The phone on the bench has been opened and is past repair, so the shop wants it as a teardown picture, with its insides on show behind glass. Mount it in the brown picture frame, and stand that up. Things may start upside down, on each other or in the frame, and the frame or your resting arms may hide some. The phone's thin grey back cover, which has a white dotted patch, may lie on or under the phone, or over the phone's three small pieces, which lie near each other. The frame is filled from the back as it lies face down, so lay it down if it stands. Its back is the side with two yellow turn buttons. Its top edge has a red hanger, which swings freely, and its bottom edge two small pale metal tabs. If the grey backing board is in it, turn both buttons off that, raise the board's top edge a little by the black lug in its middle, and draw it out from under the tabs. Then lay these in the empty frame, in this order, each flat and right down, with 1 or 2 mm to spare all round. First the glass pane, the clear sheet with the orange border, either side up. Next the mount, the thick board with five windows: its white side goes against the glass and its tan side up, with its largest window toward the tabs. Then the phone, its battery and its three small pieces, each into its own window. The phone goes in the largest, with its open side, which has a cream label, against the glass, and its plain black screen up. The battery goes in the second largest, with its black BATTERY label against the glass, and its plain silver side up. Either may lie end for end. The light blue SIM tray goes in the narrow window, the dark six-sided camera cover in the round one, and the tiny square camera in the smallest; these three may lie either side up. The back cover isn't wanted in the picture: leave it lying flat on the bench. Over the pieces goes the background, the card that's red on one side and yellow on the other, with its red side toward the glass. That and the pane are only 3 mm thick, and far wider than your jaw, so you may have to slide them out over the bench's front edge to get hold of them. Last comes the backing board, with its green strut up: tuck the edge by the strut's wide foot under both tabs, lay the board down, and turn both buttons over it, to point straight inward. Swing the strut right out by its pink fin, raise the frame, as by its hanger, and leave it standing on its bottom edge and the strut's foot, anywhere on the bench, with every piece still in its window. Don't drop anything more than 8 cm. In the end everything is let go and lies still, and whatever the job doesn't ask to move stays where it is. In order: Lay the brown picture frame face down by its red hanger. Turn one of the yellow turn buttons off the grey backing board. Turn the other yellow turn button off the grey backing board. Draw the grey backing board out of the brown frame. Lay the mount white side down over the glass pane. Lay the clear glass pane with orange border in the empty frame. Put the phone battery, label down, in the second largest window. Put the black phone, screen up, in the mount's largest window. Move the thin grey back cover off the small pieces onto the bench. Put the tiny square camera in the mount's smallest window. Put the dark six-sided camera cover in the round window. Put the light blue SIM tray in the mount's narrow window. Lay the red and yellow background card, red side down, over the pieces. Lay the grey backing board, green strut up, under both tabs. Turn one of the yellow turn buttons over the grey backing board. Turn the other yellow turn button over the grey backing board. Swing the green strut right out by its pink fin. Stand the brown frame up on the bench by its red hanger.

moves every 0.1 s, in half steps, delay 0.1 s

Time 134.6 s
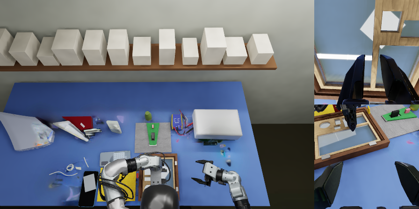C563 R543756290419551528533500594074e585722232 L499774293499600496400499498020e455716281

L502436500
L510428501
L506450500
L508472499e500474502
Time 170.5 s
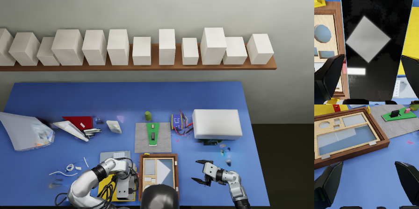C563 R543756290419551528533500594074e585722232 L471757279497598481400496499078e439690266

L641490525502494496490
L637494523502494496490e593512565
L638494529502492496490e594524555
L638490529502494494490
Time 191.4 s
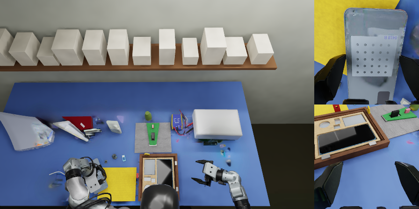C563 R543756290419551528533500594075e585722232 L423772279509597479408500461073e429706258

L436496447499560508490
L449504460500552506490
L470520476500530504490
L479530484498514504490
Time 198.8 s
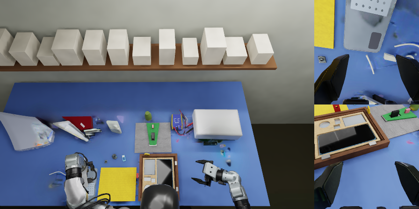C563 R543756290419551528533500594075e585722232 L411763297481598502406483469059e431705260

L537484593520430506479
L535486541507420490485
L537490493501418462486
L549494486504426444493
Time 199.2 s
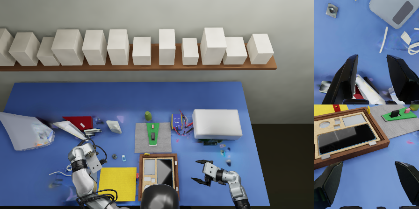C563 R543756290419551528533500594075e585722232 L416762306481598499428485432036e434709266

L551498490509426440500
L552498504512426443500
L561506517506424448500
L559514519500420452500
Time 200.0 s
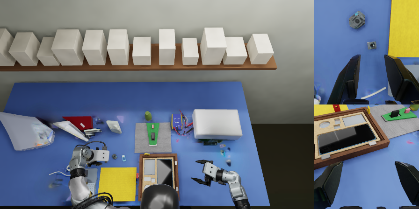C563 R543756290419551528533500594075e585722232 L431768304533594500507498400033e430712260

L512506501498492496500
L506500502
hold
L500498504
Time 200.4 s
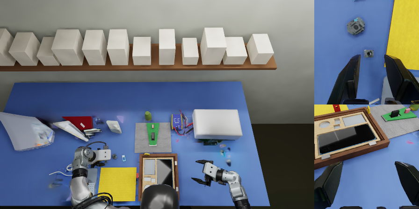C563 R543756290419551528533500594075e585722232 L432769303534594500510496401033e430712260

L500498504
L500498504
L502498502
L502498502
L502498502
L502498504
L502498504
L502498502
L504498502
L506520506500496498500
L503544508500492498500
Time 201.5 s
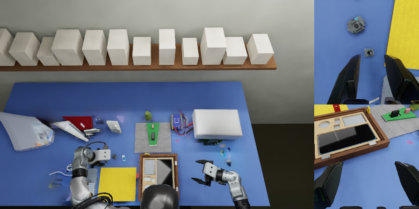C563 R543756290419551528533500594075e585722232 L432770303534594500510496401033e430713260

L501544508502494498500
L497528508
L498512506
L502512504
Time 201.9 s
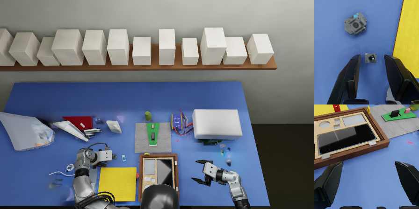C563 R543756290419551528533500594075e585722232 L432776304535594501512497401033e431716261

L502508502
L500508502
L502508500
L502508500
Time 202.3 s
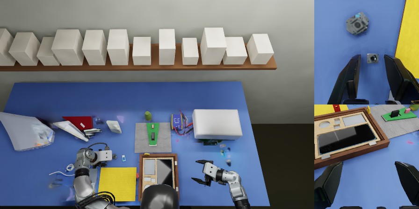C563 R543756290419551528533500594075e585722232 L432776304535594502512498401032e432716262

L504508498
L502508498
L502508498
L502508498
L502508498
L504506498
L502508498
L502508498
L500506500
L502508498
L502508498
L502504498
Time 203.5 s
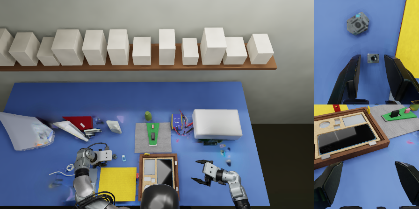C563 R543756290419551528533500594075e585722232 L432776305535594502512498401032e432716262

L502500498
L504500498498498500468
L500500498498498500468
L500502498498498500482
L500502500498498500487
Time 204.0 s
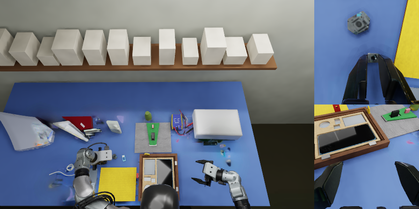C563 R543756290419551528533500594075e585722232 L432776305535594502513498401014e432716262

L502502500498500500487
L502500500498500500487
hold
hold
hold
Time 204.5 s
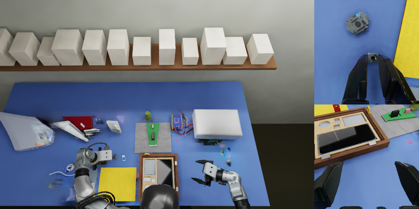C563 R543756290419551528533500594075e585722232 L432776304535594501513497401014e432716262

hold
hold
L502468502
L502434502
L508410499
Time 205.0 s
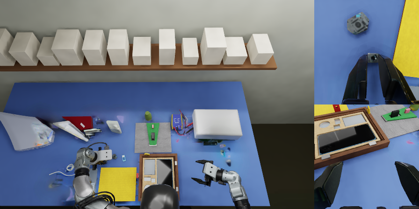C563 R543756290419551528533500594075e585722232 L431772304534594501514496401014e431714261

L514408497
L547432486
L572456475500504496490
L603480462500506496490
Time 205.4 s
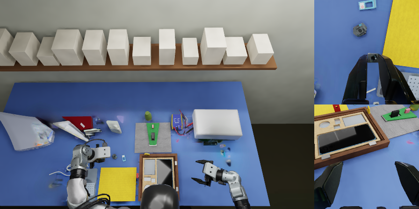C563 R543756290419551528533500594075e585722232 L436759302533594501514496401014e428706256

L621490459502508496490
L628496454502506498490
L628496452502506500490
L624496451500506500490
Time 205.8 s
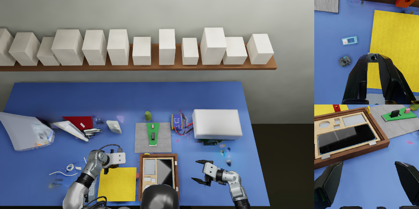C563 R543756290419551528533500594075e585722232 L457758295535594500510497401014e428703254

L622496451
L620498449500506500490
L616498447
L608498448500504502490
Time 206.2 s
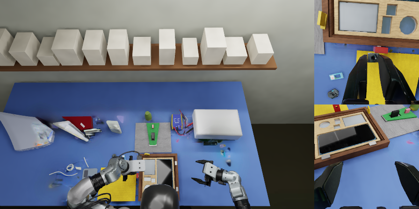C563 R543756290419551528533500594075e585722232 L480758287536593499505497400014e432705263

L602500450498504504490e571518588
L567516465e556514560
L538538473
L511558489
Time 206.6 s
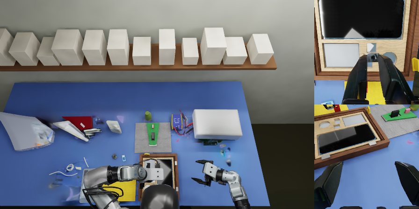C563 R543756290419551528533500594075e585722232 L494761280534594498502497400014e441710274

L510560495
L506538506
L505514508506502496490
L504500506504502496490
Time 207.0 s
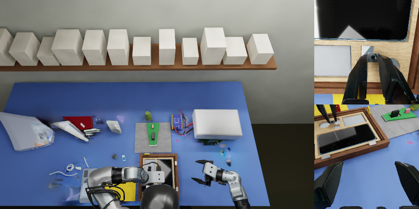C563 R543756290419551528533500594075e585722232 L494768279533594497503496400014e442714275

L504498504
L504498502
L504498502
L504498502
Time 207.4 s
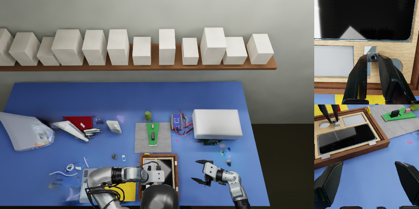C563 R543756290419551528533500594075e585722232 L494769280534594497503496400014e442715274

L504498502
L504498502
L504498502
L504498502
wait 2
L506504502
L508508505
L506514504
L502516502
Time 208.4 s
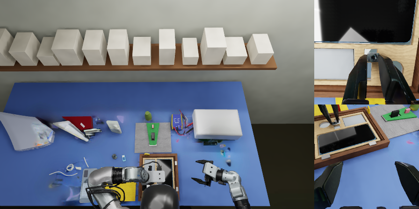C563 R543756290419551528533500594075e585722232 L495770280535594498503497400014e442715275

L502512500
L502504500
hold
hold
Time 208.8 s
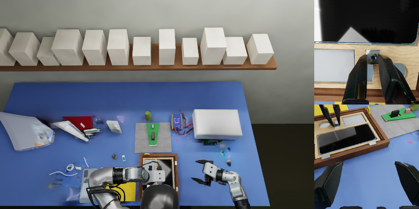C563 R543756290419551528533500594075e585722232 L495771280535594498503497400014e443716275

hold
hold
L502500500502500500514
L500500500502500500512
L500500498500500500509
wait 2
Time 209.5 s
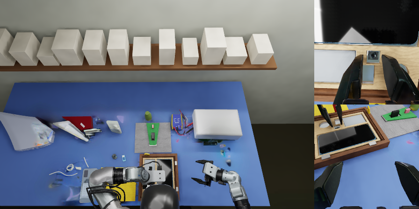C563 R543756290419551528533500594075e585722232 L495771281535594499503498400025e443716275

hold
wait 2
L500464498
L500430500
L500438500
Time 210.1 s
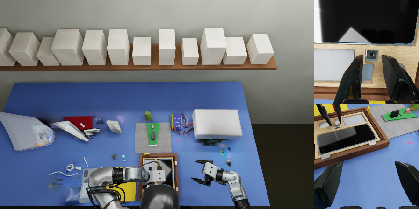C563 R543756290419551528533500594075e585722232 L495766281535594499503498400025e443715275

L498472496
L500496496
hold
hold
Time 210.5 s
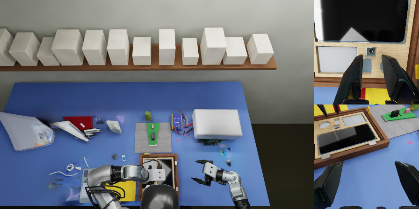C563 R543756290419551528533500594075e585722232 L495762280534594498503497400025e443711275

hold
hold
L468486522500498500500
L435474541500496500500
L396478570506492500507
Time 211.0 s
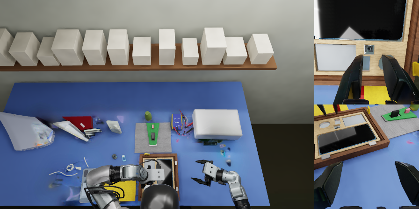C563 R543756290419551528533500594075e585722232 L490761283534594497506495400025e439709272

L386488577506496498507
L375500581504496500509
L371502582504496502505
L367502582502496502507
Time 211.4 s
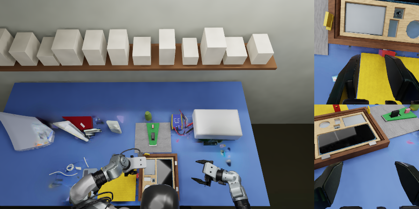C563 R543756290419551528533500594075e585722232 L470759296536593500511496401036e431705261

L361502584502494502505
L370510576502494502506
L381518567502492502500
L419544542502496504500
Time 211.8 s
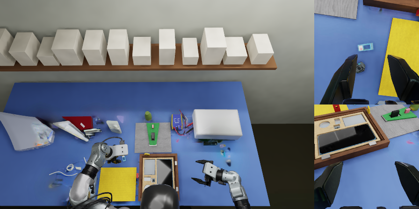C563 R543756290419551528533500594075e585722232 L450761309536593501514496401043e431707262

L448564522
L476548504
L486520503
L488502501
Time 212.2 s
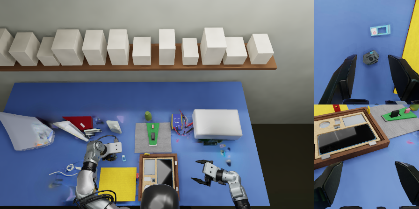C563 R543756290419551528533500594075e585722232 L445769311536593502515496401043e433712265

L490502499
L490502499
L492502499
L492502497
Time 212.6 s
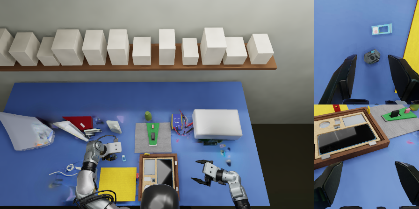C563 R543756290419551528533500594075e585722232 L444769312535594502515497401043e433712265

L494502498
L494502498
L492502497
L494502498
L494502498
L494502498
L494502498
L494502498
L494500498
L496500498
L496500500
hold
L496522498500490500500
L496546498500480500500
L498544498500484500500
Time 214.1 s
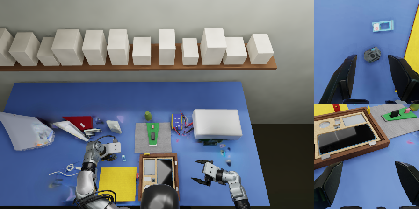C563 R543756290419551528533500594075e585722232 L442773311533594504520497402043e433713265

L502528502500492498500
L502514502
L500512502
L500508500
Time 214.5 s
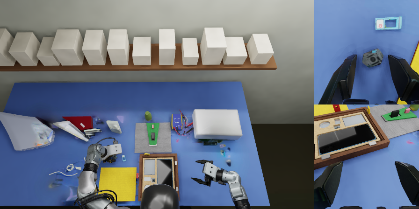C563 R543756290419551528533500594075e585722232 L443776311534594505523497403043e434715265

L500508498
L500508496
L500508496
L500508496
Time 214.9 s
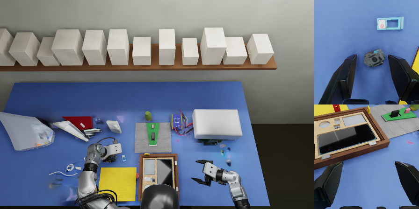C563 R543756290419551528533500594075e585722232 L443776312534594505523497403043e434715265

L500508494
L500508494
L500508494
L500508494
L500508494
L500508494
L500508496
L498508494
L500508494
L502508494
L500508494
L500504494
L500500494
L500500494498498500460
L498500496498498500460
L498502496498500500471
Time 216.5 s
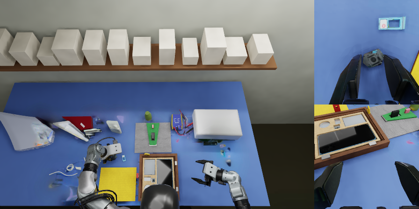C563 R543756290419551528533500594075e585722232 L443776312534594506524498403027e433715265

L498502496498500500474
L502502496498502500474
L502502496498500500474
L500502496
L500502496
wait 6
L500466498
L500432498
L506408498
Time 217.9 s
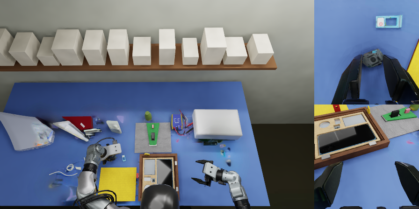C563 R543756290419551528533500594075e585722232 L442772310533594505525496403027e433713264

L514406499
L535430483502524496490
L553450468502544496490
L568474451504562498490
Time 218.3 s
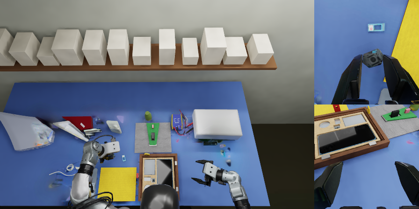C563 R543756290419551528533500594075e585722232 L446760307534594500516494401027e430706261

L574482446506568498490
L581488442506570498490
L581492440506570498490
L579492438506570498490
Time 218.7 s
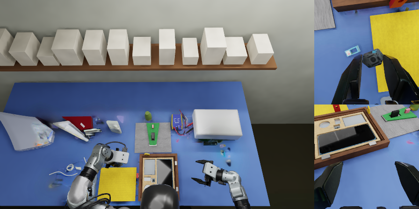C563 R543756290419551528533500594075e585722232 L458759296533593487477495403027e429705258

L579492438506570498490
L579492438504570498490
L579492438504572498490
L577494438504572498490
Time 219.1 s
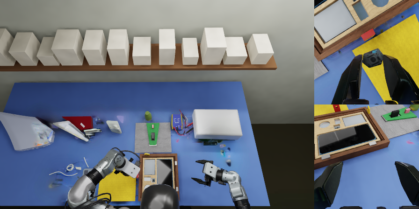C563 R543756290419551528533500594075e585722232 L472759285527593475441495420027e431705261

L575494438506570498490
L573496437504568498490
L571496439504568498490e544496558
L552514456504550498490e541500547
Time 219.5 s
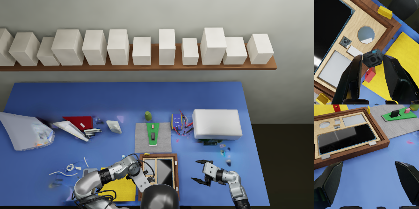C563 R543756290419551528533500594075e585722232 L485758274516593467413497451027e435707267

L533534468504532500490
L513554483502514500490
L508558497504508498490
L504538506
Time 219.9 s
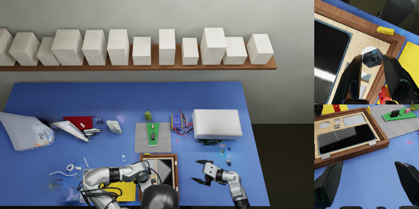C563 R543756290419551528533500594075e585722232 L489766269511593464407497463027e439709273

L503516508
L506500506
L506498504
L506498502
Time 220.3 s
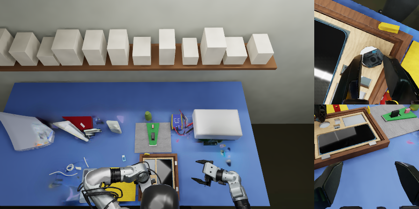C563 R543756290419551528533500594075e585722232 L489768270511593466407497463027e440711273

L506498502
L506498502
L506498502
L506498502
L506496502
L504496502
L504496502
L504498502
L502504504
L502510506
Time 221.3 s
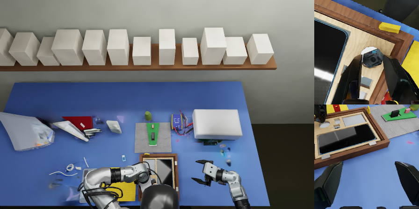C563 R543756290419551528533500594075e585722232 L489768270511593466407497463027e440711273

L500516504
L500518502
L502512502
L502506502
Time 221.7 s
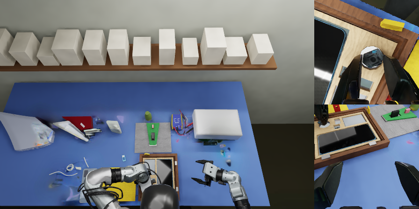C563 R543756290419551528533500594075e585722232 L489771270511593466407498463027e440712273

hold
hold
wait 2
L502498502500502500514
L502498502500500500510
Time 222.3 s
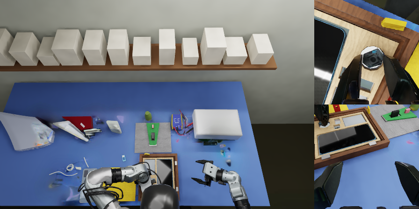C563 R543756290419551528533500594075e585722232 L489771271511593466407498464028e440713273

L500498500500500500508
hold
hold
hold
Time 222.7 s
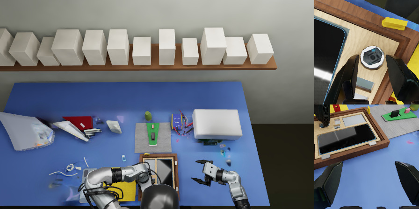C563 R543756290419551528533500594075e585722232 L489771271511593466407498464037e440713273

hold
hold
L502464502
L502430502
L502438498
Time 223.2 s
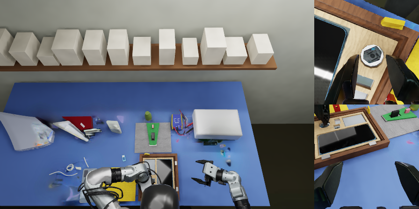C563 R543756290419551528533500594075e585722232 L489766272511594468407498463037e440711273

L503470492
L502494494
hold
hold
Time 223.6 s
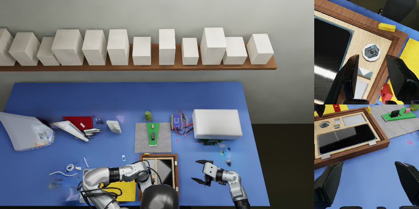C563 R543756290419551528533500594075e585722232 L489763271511594467407498464037e439708272

hold
L485484519502502502500
L467468540508502503500
L438474575514504503500
L420488596516506505500
L409498609520508506500
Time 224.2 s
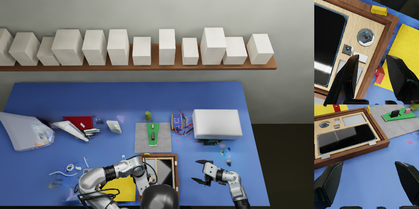C563 R543756290419551528533500594075e585722232 L480759281509596472406498465037e437705270

L405500611519508508500e504488504
L403500611519508508500e513490515
L401502609519508510500
L415518590515506507500
